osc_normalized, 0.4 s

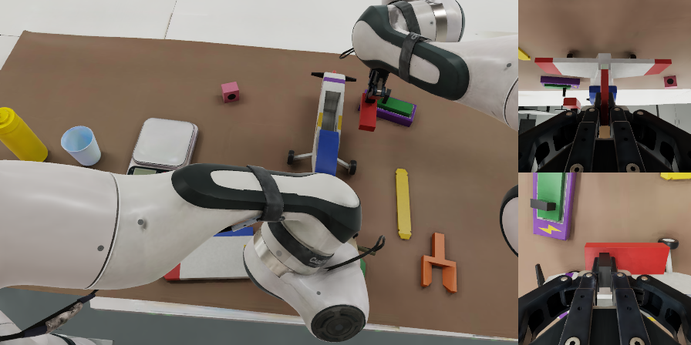R 637 -220 147, 0 -3 -100, -100 9 0, 13. L 349 -106 153, 81 -4 -59, 5 100 1, 9. Camera -4 8 856, 49 3 -87, 9 -100 2

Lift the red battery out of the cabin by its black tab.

[0.005, -0.135, -0.388, 0.000, 0.002, -0.004, 1.00, 0.000, 0.000, 0.000, 0.000, 0.000, 0.000, 1.00]
